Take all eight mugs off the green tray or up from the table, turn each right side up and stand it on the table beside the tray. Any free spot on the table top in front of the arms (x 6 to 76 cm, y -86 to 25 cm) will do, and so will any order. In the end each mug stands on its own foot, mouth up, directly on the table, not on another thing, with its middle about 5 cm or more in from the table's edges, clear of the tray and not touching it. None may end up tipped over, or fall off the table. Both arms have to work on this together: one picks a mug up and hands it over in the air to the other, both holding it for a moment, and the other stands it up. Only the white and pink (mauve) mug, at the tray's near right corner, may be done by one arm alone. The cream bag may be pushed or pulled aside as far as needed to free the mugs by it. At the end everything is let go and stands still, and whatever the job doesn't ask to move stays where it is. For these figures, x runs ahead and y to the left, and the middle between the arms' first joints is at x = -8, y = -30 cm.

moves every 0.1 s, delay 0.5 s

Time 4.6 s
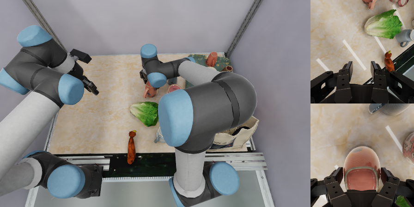C564 R493706378500600501581500442067 L433649336528596495581474447034

R500479500 L521506509496491484500
R500476501501499504490 L522506509496491483500
R500475501502498506490 L522506509495490483500
R501474501502496509490 L522506509495490483500
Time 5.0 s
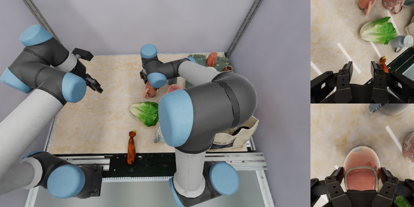C564 R494706377501600501581500442066 L438650338535594495581468451034

R501474499503495512490 L521506509495490483500
R502475498504493516490 L521507509495490483500
R502476497505491520490 L521507509495490483500
R503476496506489524490 L521507509495491483500
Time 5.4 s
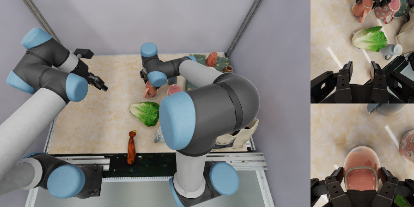C564 R494702377499600500582501442066 L443650341547588496579456457034

R503476495506488527490 L522506509495491483500
R504476494506488528490 L522506509495491483500
R504475494507487529490 L521506509495490482500
R504475494507487529490 L521506509495490482500
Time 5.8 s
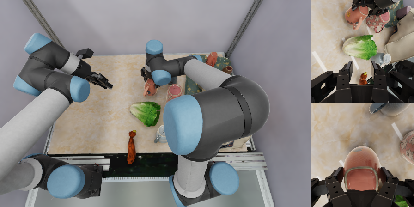C564 R494697376488599501584511446066 L449651343560580498575443465034

R504475494507487529490 L521506508495490482500
R504475494507487529490 L521506508495491483500
R504475494507487530490 L521506508496491483500
R504476494507488530490 L521506508496491483500
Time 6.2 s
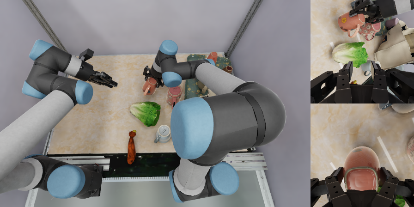C564 R495692374463593502583534457066 L455652346572569501567431474034

R504476493507488530490 L521506508495491483500
R505475493507488530490 L521506508495491483500
R505475493507488529490 L521506508495491482500
R505475494507487529490 L521506508495491482500
